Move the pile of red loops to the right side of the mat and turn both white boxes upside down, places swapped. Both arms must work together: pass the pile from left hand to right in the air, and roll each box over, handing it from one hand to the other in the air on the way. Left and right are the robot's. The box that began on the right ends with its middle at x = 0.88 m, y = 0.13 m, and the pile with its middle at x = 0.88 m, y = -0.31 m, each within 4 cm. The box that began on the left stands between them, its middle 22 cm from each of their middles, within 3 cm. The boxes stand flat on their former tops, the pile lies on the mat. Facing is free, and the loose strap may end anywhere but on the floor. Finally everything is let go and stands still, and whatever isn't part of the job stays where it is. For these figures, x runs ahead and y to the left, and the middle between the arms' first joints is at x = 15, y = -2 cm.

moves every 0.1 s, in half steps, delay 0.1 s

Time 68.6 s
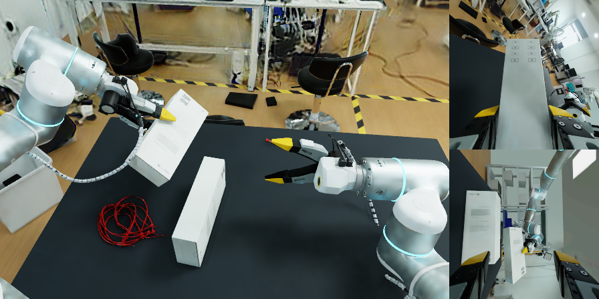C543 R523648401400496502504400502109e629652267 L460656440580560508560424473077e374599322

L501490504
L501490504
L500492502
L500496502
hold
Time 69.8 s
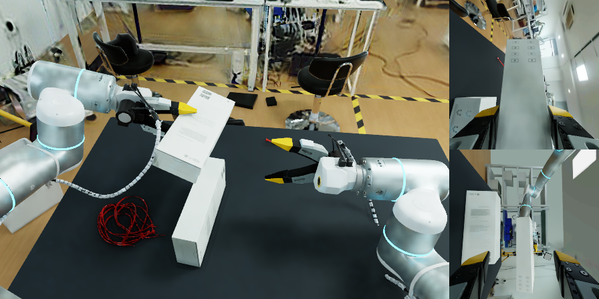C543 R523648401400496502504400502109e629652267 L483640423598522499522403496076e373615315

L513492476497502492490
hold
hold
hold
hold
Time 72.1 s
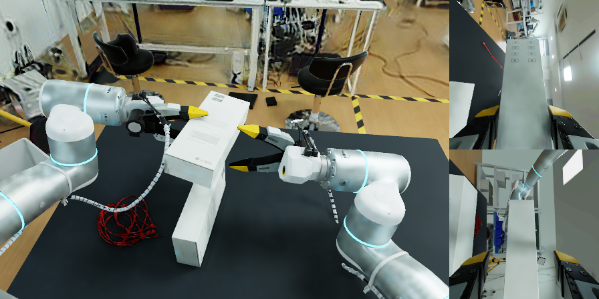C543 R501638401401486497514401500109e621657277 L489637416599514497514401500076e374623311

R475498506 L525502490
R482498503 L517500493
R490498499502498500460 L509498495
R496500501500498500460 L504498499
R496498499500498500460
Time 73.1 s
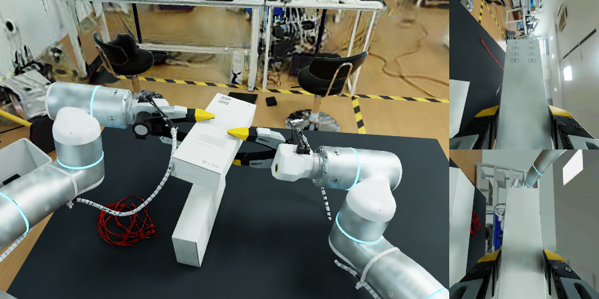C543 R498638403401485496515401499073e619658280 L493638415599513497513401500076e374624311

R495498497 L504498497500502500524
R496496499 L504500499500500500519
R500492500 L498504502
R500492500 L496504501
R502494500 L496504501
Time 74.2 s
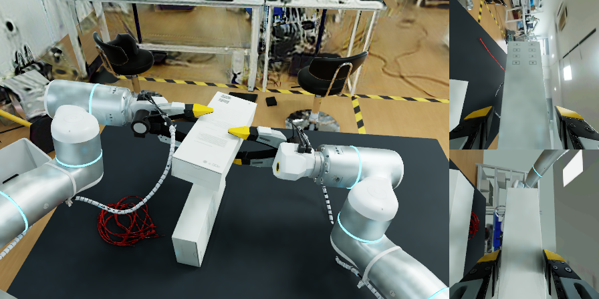C543 R499636402401486496514401498073e620657280 L492636415599513496513401500099e374623311

R510496497 L489490506
R510496497 L491492505
R510496497 L491492505
R510498499 L490492503
R508498499 L490492503
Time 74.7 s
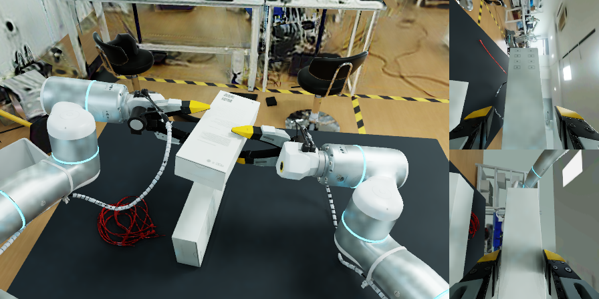C543 R501635401401486496514401498073e621657279 L490634415599513496513401500099e374622311

R508498499 L491492505
R508498497 L493494505
R508498497 L493492505
R508498499 L492492503
R510496499 L491492505
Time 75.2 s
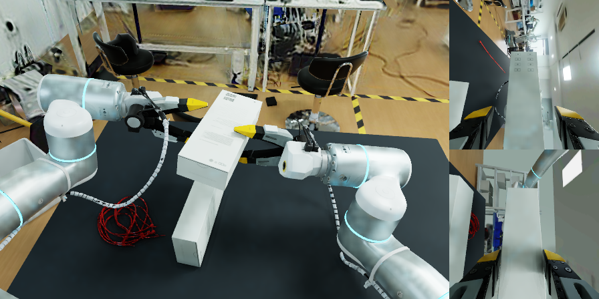C543 R502634401401486496514401498073e621656278 L489633416599513496513401500099e373621311

R510496499 L491492505
R508498499 L491492505
R506500499 L494494503
R504500499 L496498503
hold
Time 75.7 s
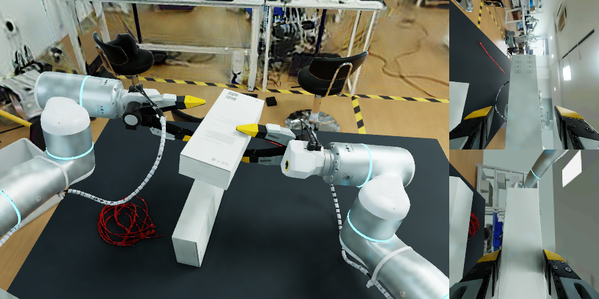C543 R503633400401486496514401498073e622656277 L488632416599513496513401500099e373620311

hold
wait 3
R502502500500500498490e506496499
R508504497499498490490e519482505
R514508496499496480490e535460515
R518510495504492471490e551436529
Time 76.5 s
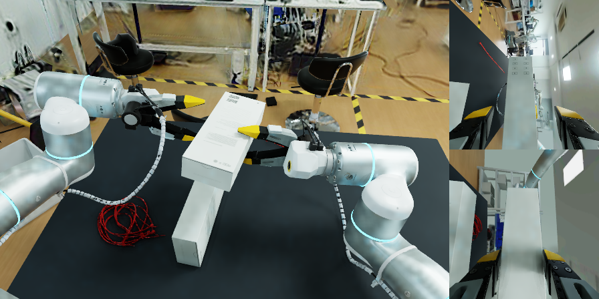C543 R505635400401490495510400500073e625652278 L487632417599513496513401500099e373620311

R517512493503488461490e558414540
R521520491501486453490e563396545
R525524490503486447490e560378552
R525534488500486441490e554362555
R524540482499484437490e541350561
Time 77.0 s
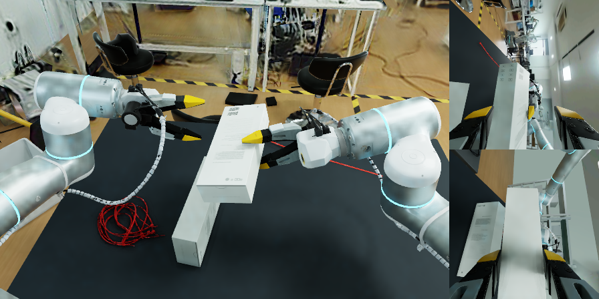C543 R511642397406530484470405501073e639627287 L487632417599513496513401500099e373620311

R525546478499484436490e525342565
R531552477497486434490e507340566
R535558477496486432490e490344568
R539562476496486432490e471350569
R541562476495488436490e457362567
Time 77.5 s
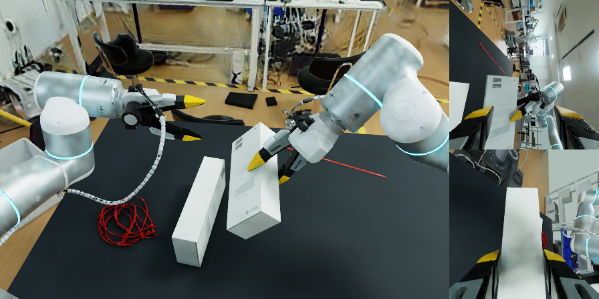C543 R521656390441576472421439498073e643589302 L487632417599513496513401500099e373620311

R545560475495488440490e446378562
R549558477498490442490e441396557
R548552481499492448490e439414551
R544544482498492458490e441432543
R540536486499494466490e451450535
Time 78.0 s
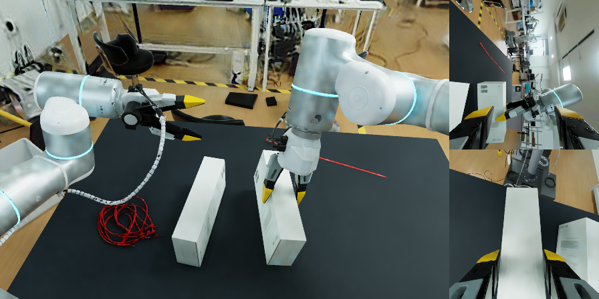C543 R534671383489593465401485493073e631561316 L487632417599513496513401500099e373620311

R533528493500496474490e461466526
R518516497500498484490e474482518
R508506503499500494490e489494508
R505500507
R507500509
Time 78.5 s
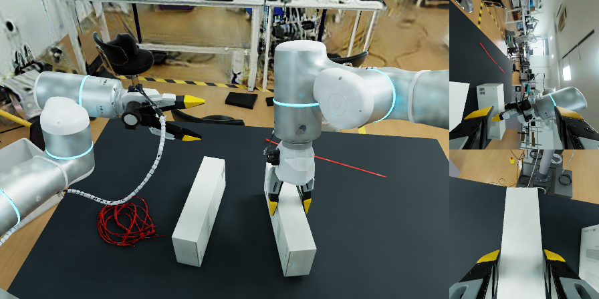C543 R538676380504593464401501490073e624554321 L487632417599513496513401500099e373620311

R507500507
R507500507
R505500505
R505500503
R503500504
R502500502
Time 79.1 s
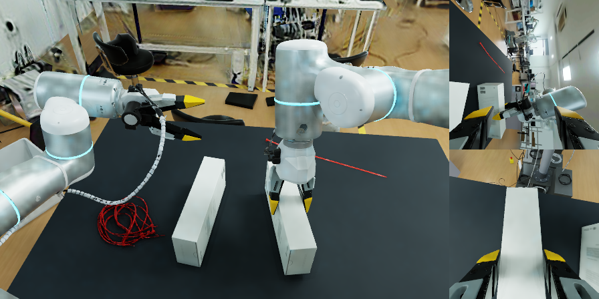C543 R539675381504593464400501490073e624554321 L487632417599513496513401500099e373620311

hold
hold
hold
R503506504 L500500500500500500460
R503510508 L500500500500500500460
R503516506 L500500500500500500460
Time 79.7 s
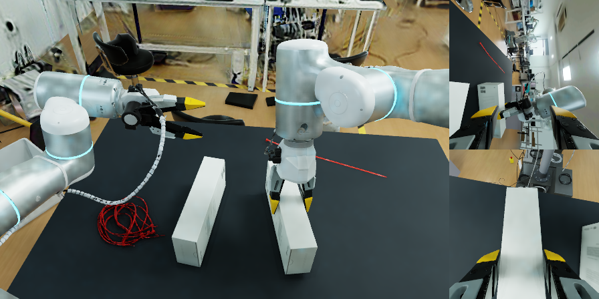C543 R539676382504593464400501491073e623554321 L487632417599513496513401500075e373620311

R498520502 L500500500500500500460
R498518498 L500500500500500500473
R498514498 L500500500500500500490
R498508500
R498506500
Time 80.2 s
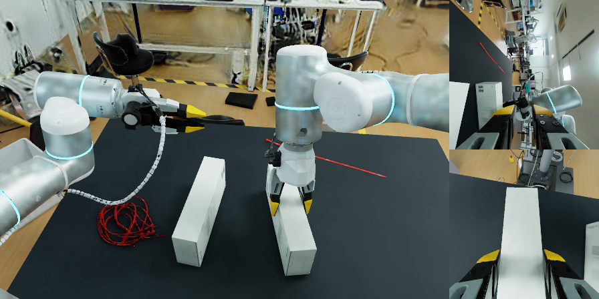C543 R540679383504593464400501491073e623555322 L487632417599513496513401500026e373620311

R498504500500498502527
R500504498500498502527
R502504498500500500522
R503504495500500498505
R501504496
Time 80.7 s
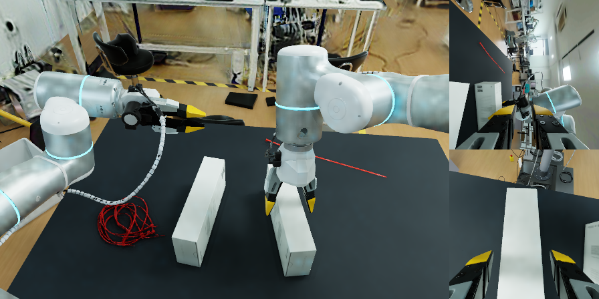C543 R539679383504593465400500490099e623555322 L487632417599513496513401500026e373620311

R499502496
hold
R500492498
R500482500
R499474504
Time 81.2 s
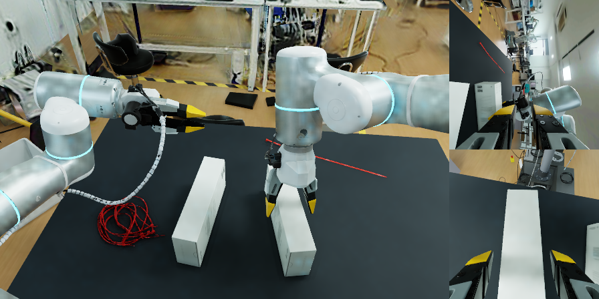C543 R540679382505593464401501490099e623555322 L487632417599513496513401500026e373620311

R499474504
R498476502
R498478502
R499480504
R498482502
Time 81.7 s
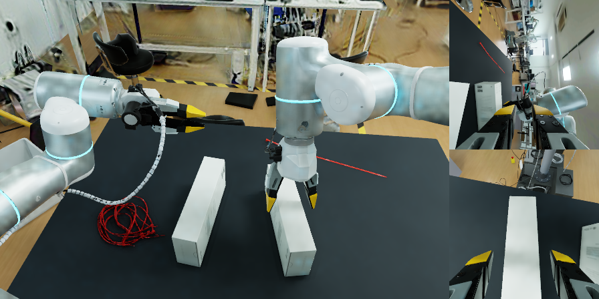C543 R540674382505593464401501489099e624553321 L487632417599513496513401500026e373620311

R498482502
R498484502
R498486502
R498486502
R498486502
